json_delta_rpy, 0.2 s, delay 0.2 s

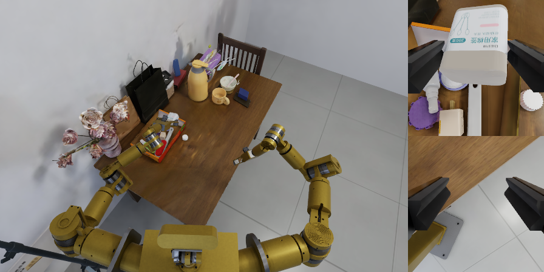R 496 -245 135, 25 18 -95, 42 -91 -6, 64. L 794 196 124, 74 -16 -66, -22 -97 -2, 70. Camera -124 -40 1334, 55 1 -83, 3 -100 1

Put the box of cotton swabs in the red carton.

{"right": {"grip": 0.71}, "left": {"position": {"x": 1.6, "y": 6.9, "z": -2.5}, "rotation": {"roll": -0.6, "pitch": -0.4, "yaw": 1.7}, "grip": 0.60}}
